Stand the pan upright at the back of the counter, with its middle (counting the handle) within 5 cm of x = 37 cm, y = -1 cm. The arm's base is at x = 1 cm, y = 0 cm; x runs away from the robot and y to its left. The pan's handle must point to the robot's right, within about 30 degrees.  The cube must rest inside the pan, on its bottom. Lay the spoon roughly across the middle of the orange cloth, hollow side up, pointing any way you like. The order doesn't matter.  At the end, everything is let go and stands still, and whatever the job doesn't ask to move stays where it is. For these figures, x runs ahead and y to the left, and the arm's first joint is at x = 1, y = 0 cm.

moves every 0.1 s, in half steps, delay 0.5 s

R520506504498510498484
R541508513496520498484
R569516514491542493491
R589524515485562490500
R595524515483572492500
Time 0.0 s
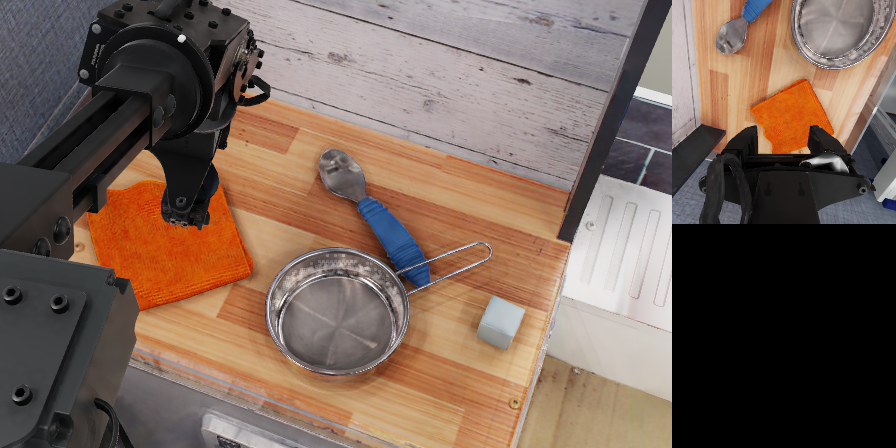C558 R475631340485597519481516403051

R595526513481576494500
R589528515483568494500
R583530512484558498500
R559528509490540501500
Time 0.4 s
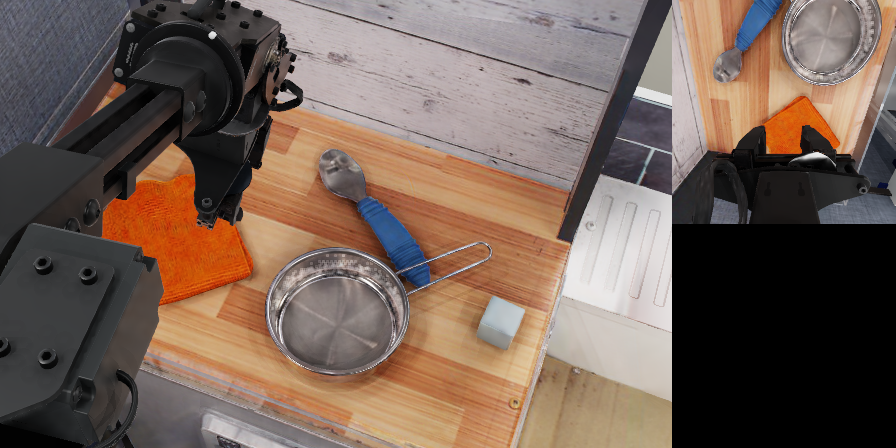C558 R483633340491598515464510407035

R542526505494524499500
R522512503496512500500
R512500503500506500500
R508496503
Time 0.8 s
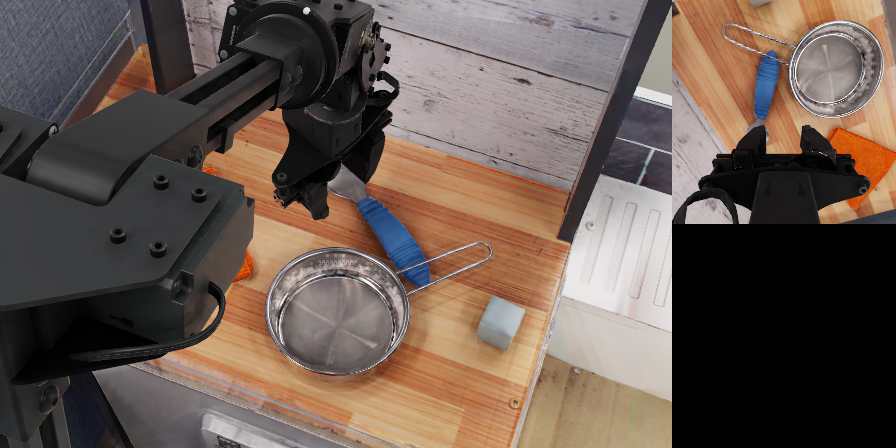C558 R500639343501600505425504434035

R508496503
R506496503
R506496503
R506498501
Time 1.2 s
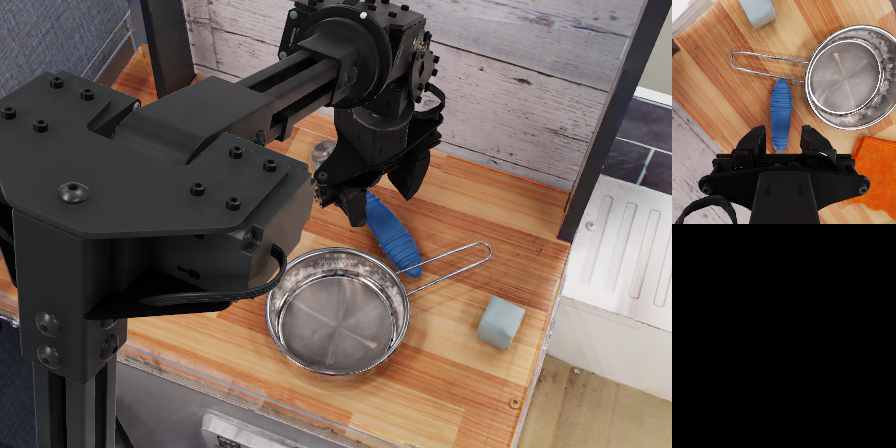C558 R506643344501600500417501445035

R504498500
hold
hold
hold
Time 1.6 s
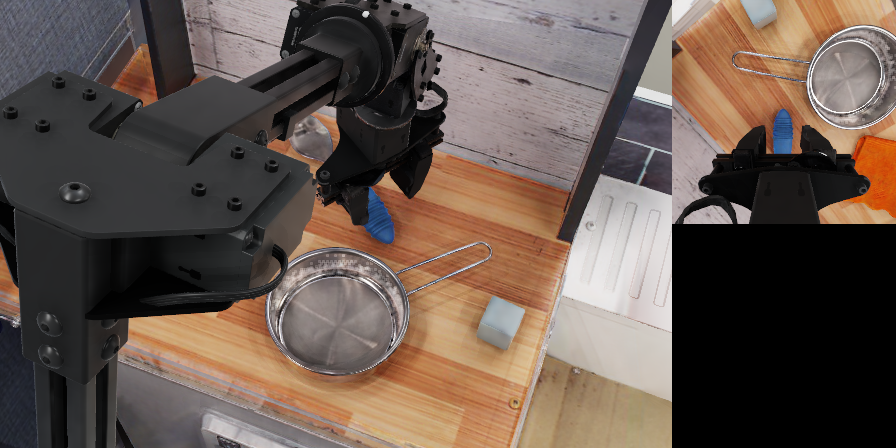C558 R506643344501600501416501445035

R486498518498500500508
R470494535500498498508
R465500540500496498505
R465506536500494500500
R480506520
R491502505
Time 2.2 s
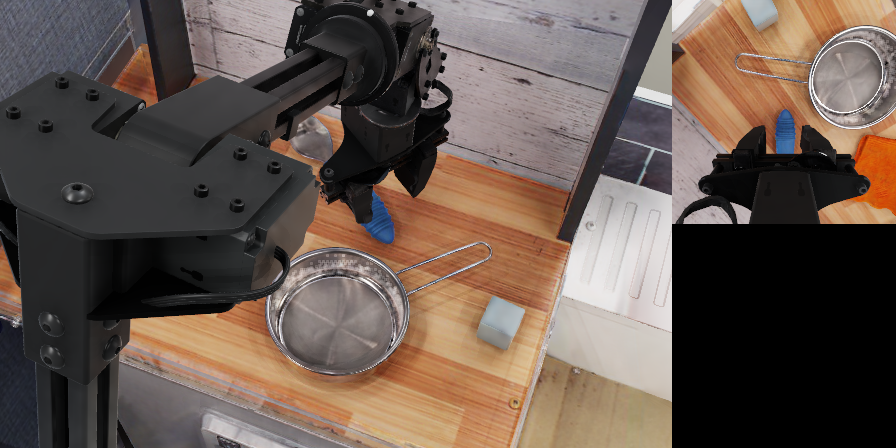C558 R507643344501600500415501447037

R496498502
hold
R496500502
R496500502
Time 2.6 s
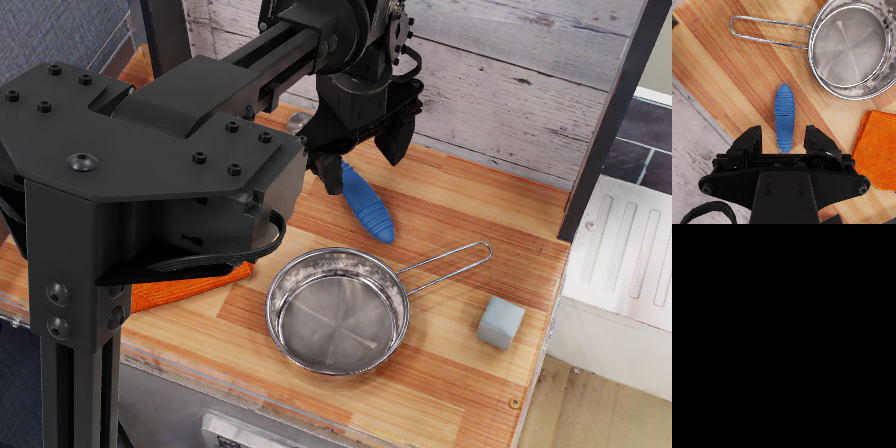C558 R502643351501600501415501447043

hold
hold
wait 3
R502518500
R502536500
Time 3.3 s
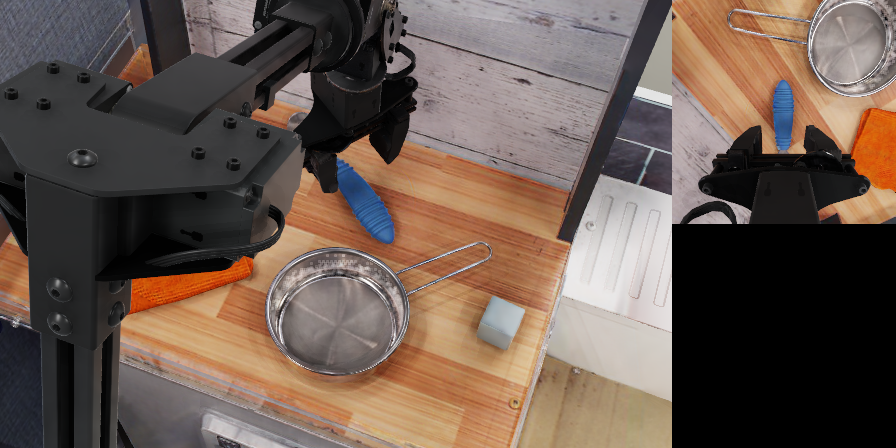C558 R501643351501600501415501447043

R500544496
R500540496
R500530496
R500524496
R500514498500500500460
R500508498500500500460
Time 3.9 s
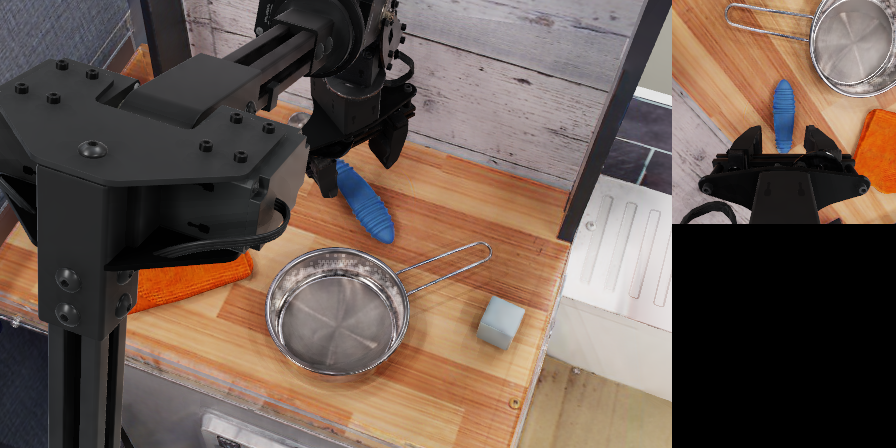C558 R502646352501600501416501447043

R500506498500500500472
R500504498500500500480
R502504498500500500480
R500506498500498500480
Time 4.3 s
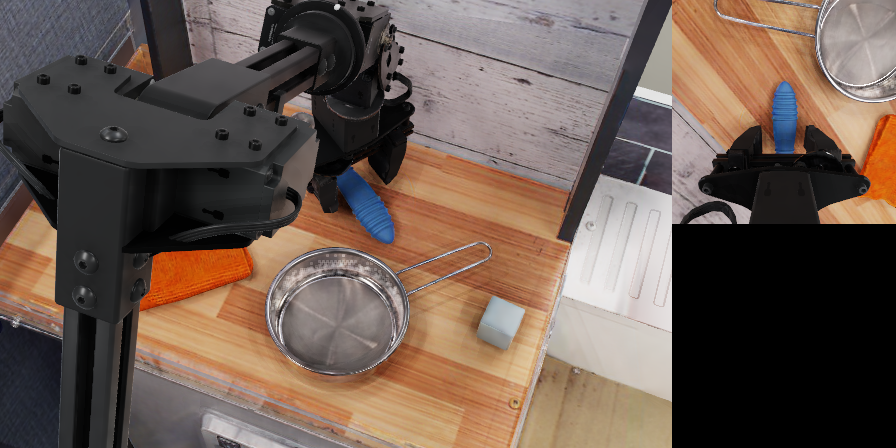C558 R502650352501600501415501447036

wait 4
R502476504
R501452506
R490434499500496500490
R481428492502490498490
R444442483504476498490
R404466475502462498490
R383484466500454500490
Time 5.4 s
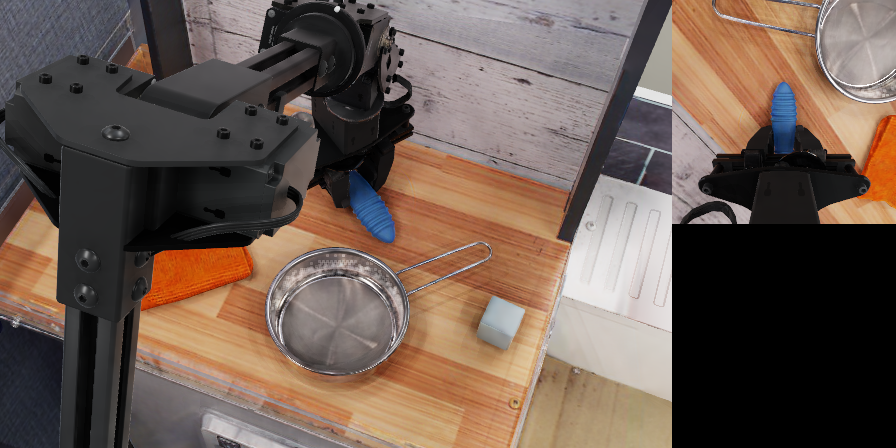C558 R501651351501600499415500447021

R381488466502452500490
R405496471502462498490
R422506479502470498490
R455522487502480500490
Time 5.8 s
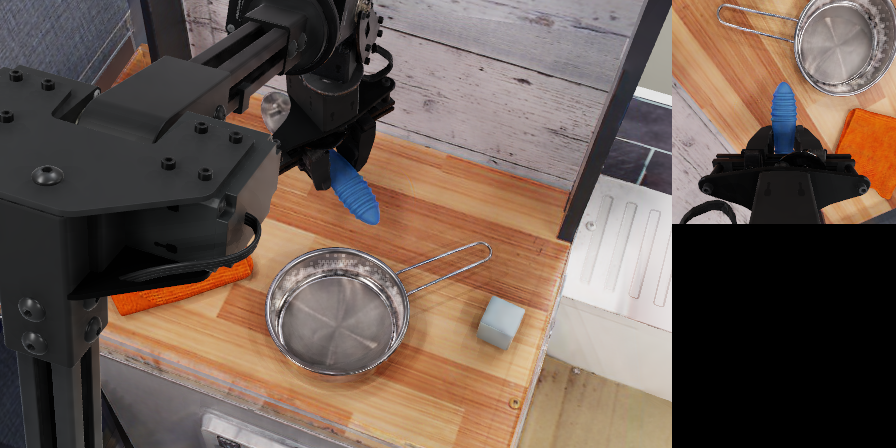C558 R495641348501600500420500440021

R479530493502490500490
R492518497
R498504498
R500496502
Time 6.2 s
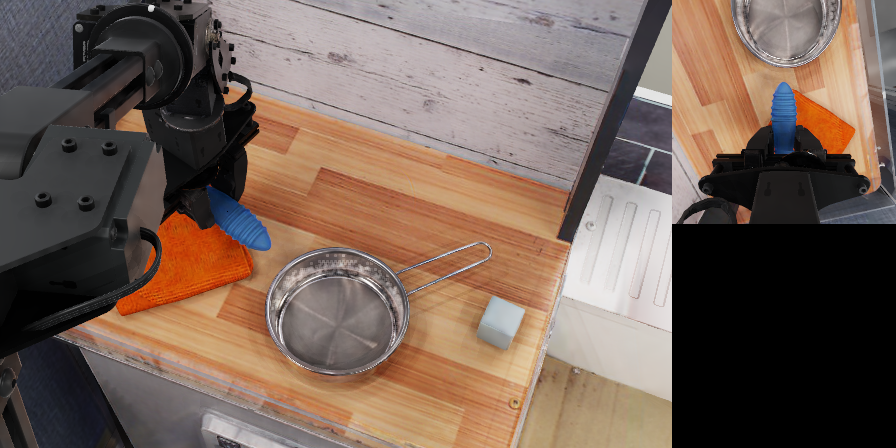C558 R474642341501600499440500420021

R500494502
R498494502
R498496502
R500496502
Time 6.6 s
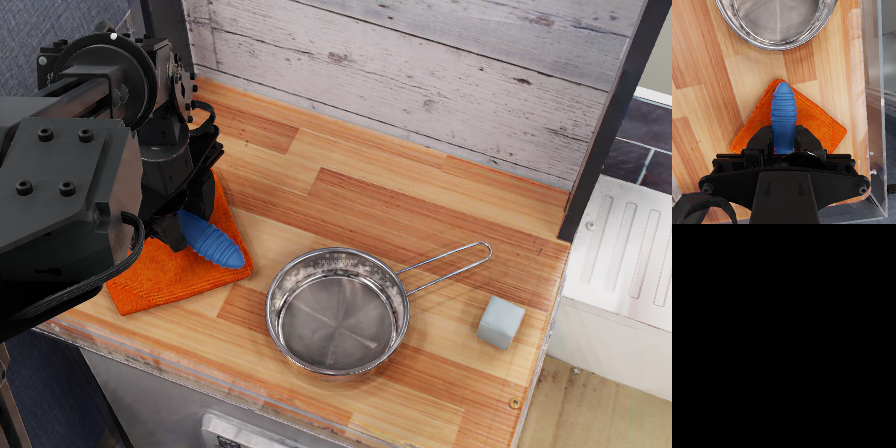C558 R470646340501600501445501417021

hold
hold
R498508502
R498518502
R498520502
R498518498
R498510498498500500516
R498506498498498500516
R500504498500500500514
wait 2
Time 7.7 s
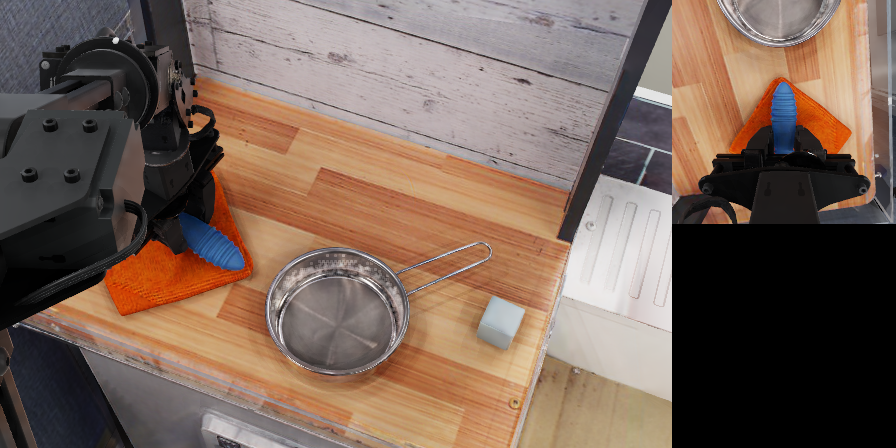C558 R470648340501600501445502417021

hold
hold
hold
hold
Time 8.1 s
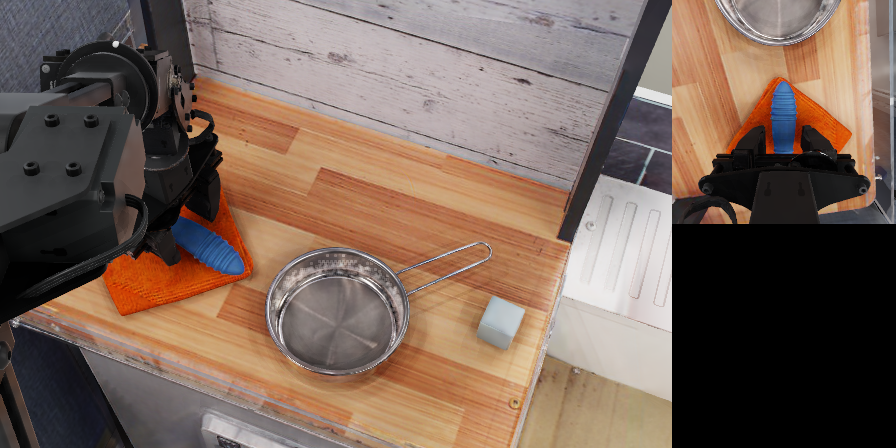C558 R470649340501600501445502416036

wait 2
R502476498
R507454495
R525442479500486500494
R542438465502472500494
R572460440502458500500
R588482422502446500500
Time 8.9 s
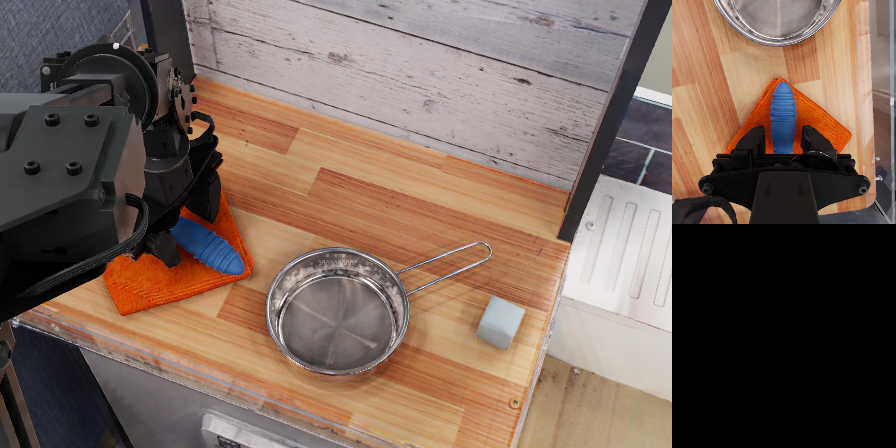C558 R470649340501600501445501416037

R591494414500448502500
R590494418500450500500
R580496433502462500500
R569500442502474500500
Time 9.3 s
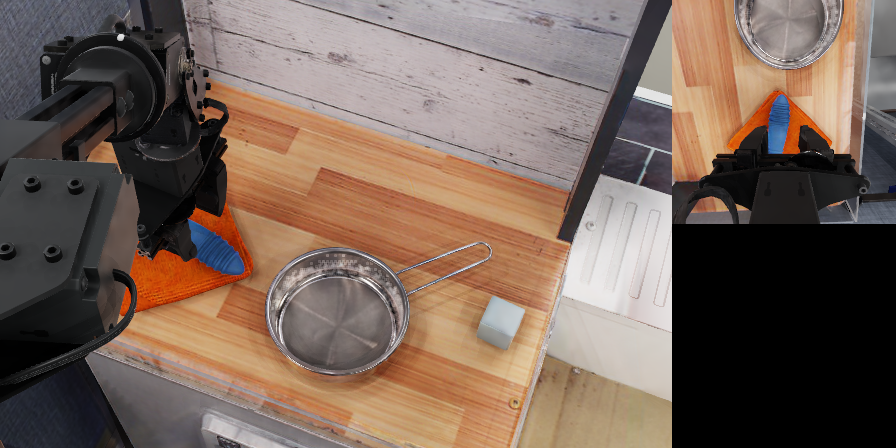C558 R475641335501600501462501407031

R547514461502486500500
R525524473502494500500
R510516487
R504506497
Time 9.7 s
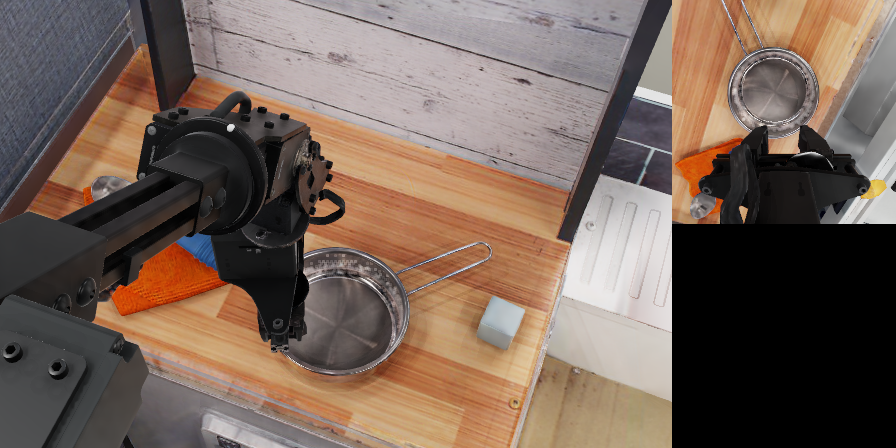C558 R492640318500600499506499400031

R502500500
hold
hold
hold
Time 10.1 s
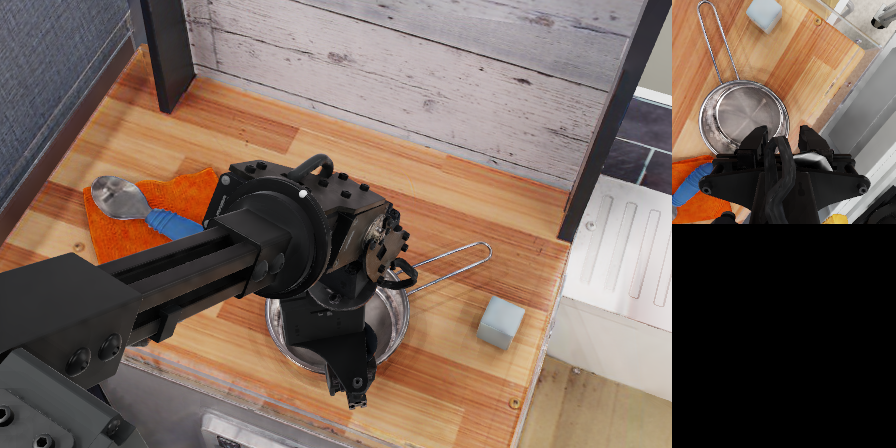C558 R500642312501600501518501402031

hold
hold
hold
R500512500
R502524500
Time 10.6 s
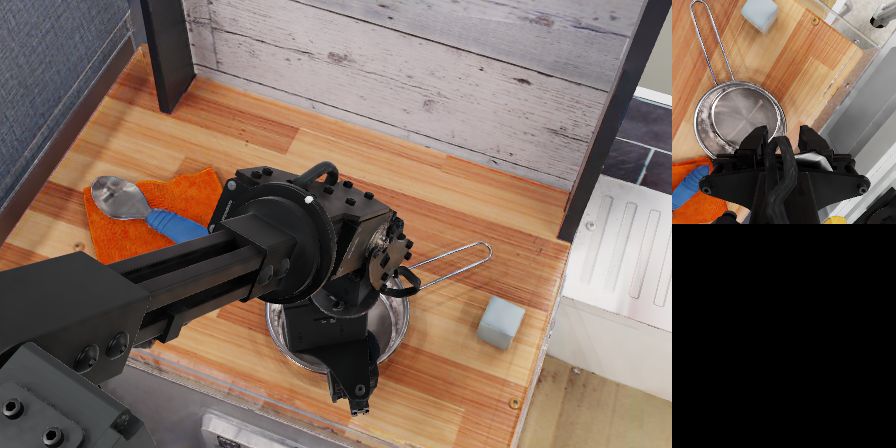C558 R500643311501600501518501402031

R502532500
R500532498
R498524498
R498518496
R498510498498500500469
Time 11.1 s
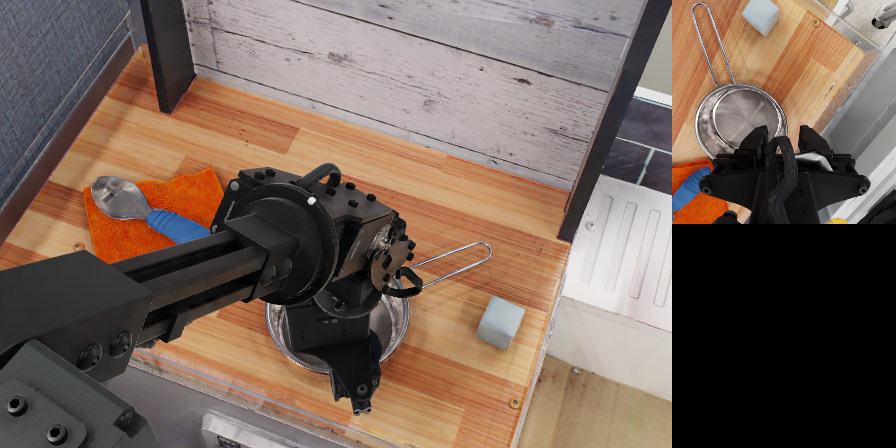C558 R501644312501600502518502402031

R498504498500500500469
R498502498500500500483
R498502498500500500494
R498502498500500500494
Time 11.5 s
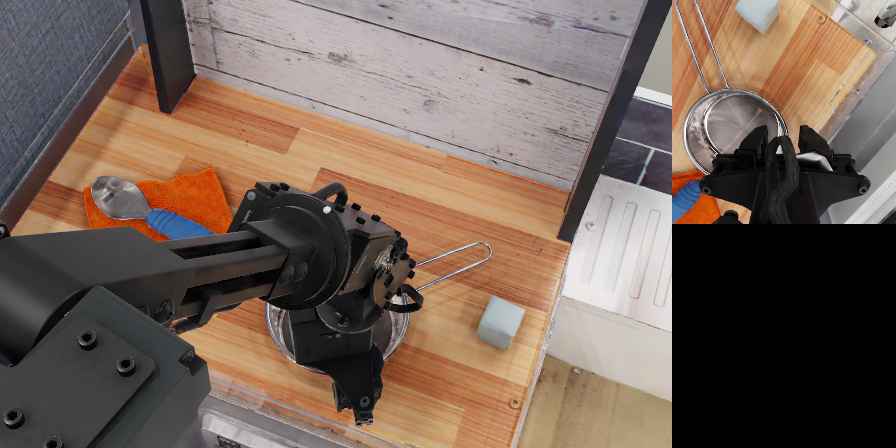C558 R501649312501600502518502402031

R498502498500500500494
hold
hold
hold
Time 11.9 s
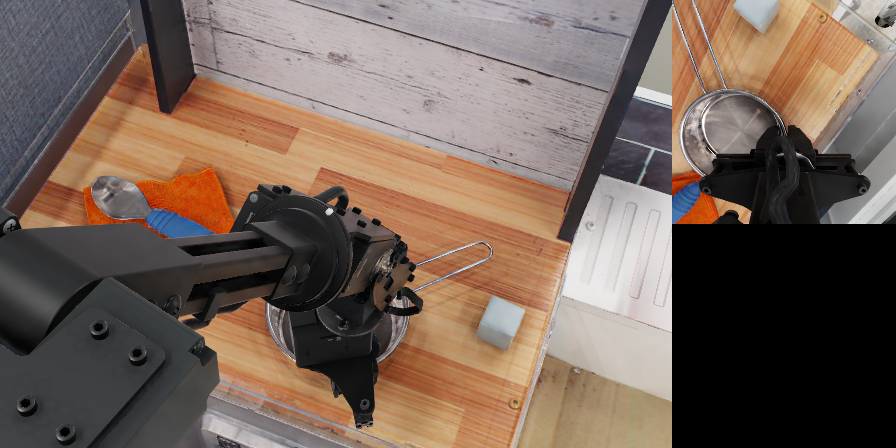C558 R501649312501600502518501402008

hold
R501480506
R501462512
R492454531498512500494
R488452551502526498494
R480466570504538497494
R476480582502550496494
R474490585500550498494
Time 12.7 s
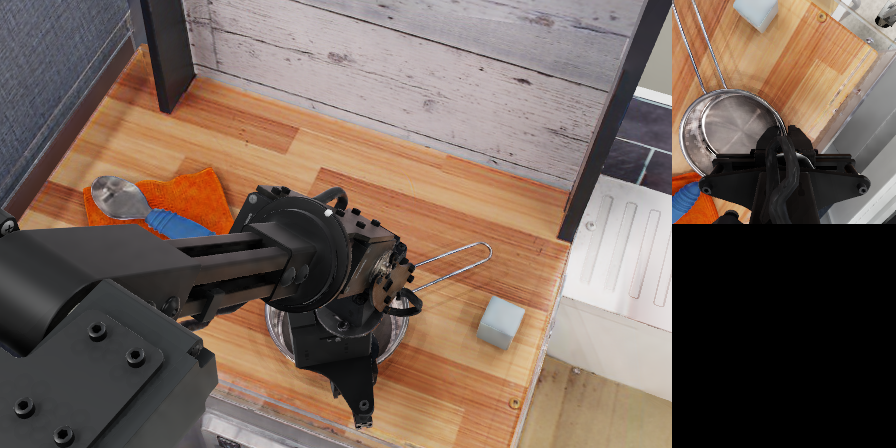C558 R500649311500600500518500402008

R474496582500550500494
R477502578500546500494
R477506572500540498494
R484512550500524498494
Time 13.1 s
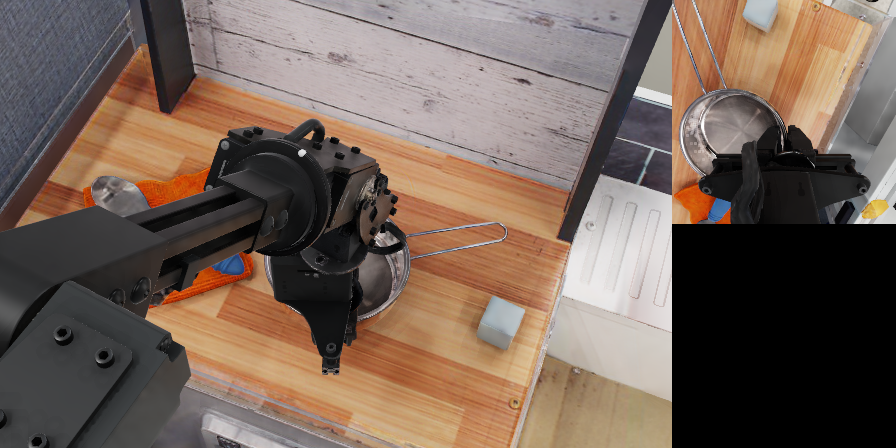C558 R498642320501600501491501400008

R490514535500510500494
R496508520
R499498512
R499492508
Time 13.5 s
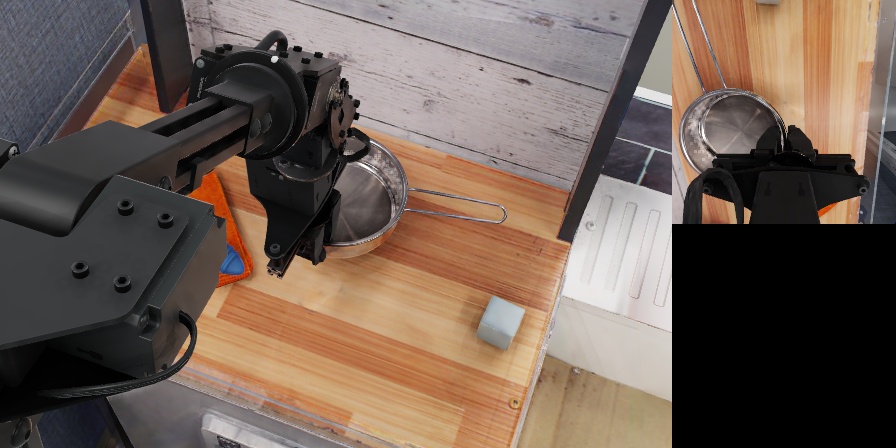C558 R493643335501600501454501411008

R499492508
R499492510
R499494506
R500496504
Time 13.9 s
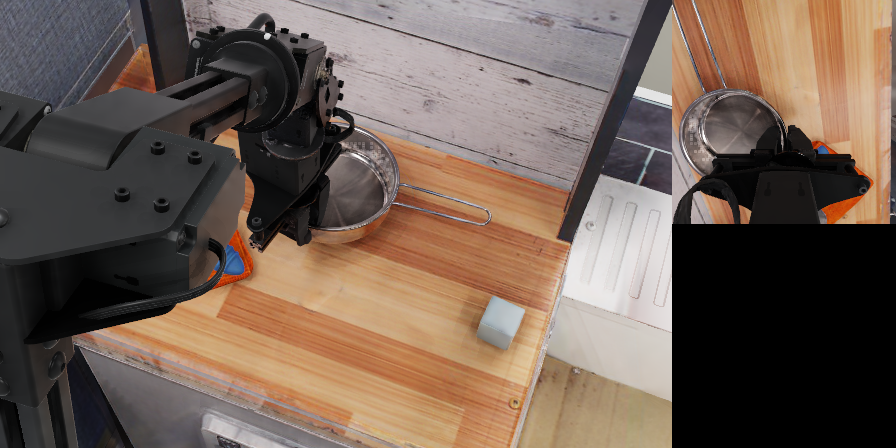C558 R492646340500600498446499416008

hold
hold
hold
hold
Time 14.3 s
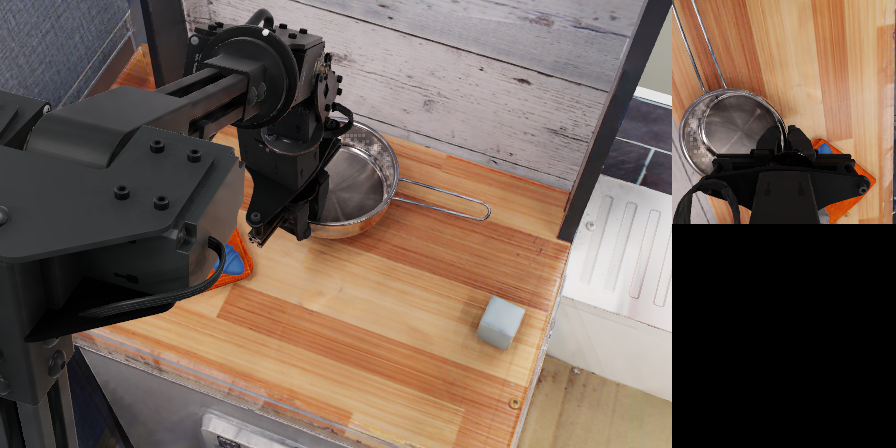C558 R491646341501600500446500416008

R498514498
R497528494
R499528494
R498524496
R498514496498500500516
R498506496500500500516
R498504498500500500512
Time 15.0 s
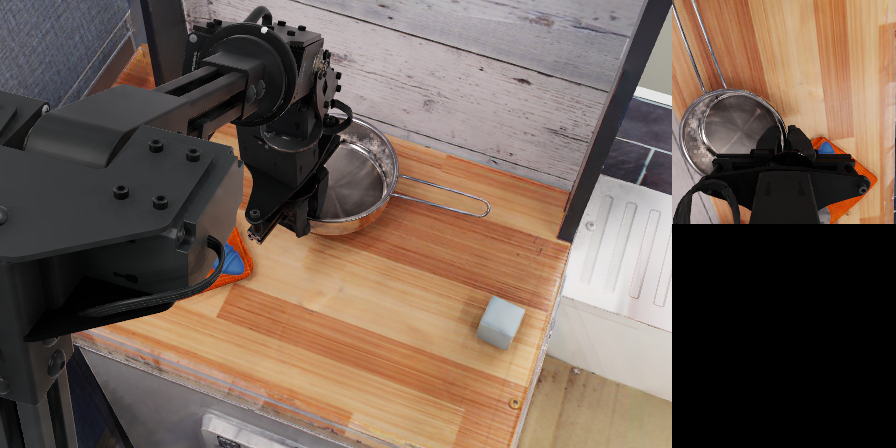C558 R491646342501600501446501416008

R498506496
R499504494
R498504496
R498504496
